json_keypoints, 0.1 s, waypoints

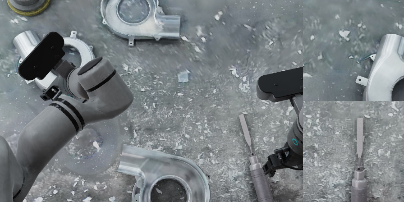R 190 -229 121, -19 -2 -98, 3 -100 2, 56. L 488 192 57, 41 35 -84, 65 -76 0, 62. Camera 124 55 948, 29 -6 -95, -22 -98 0
{"right": {"points": [212.6, -226.2, 238.9, 189.3, -190.7, 120.4, 191.4, -266.7, 121.6]}, "left": {"points": [439.5, 150.3, 158.7, 515.0, 160.6, 57.3, 461.8, 223.4, 57.5]}}

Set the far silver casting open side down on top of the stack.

{"right": {"points": [212.5, -227.2, 239.1, 189.4, -191.6, 120.6, 191.1, -267.6, 121.8]}, "left": {"points": [455.8, 167.9, 141.4, 528.5, 176.8, 37.5, 473.1, 239.3, 37.7]}}
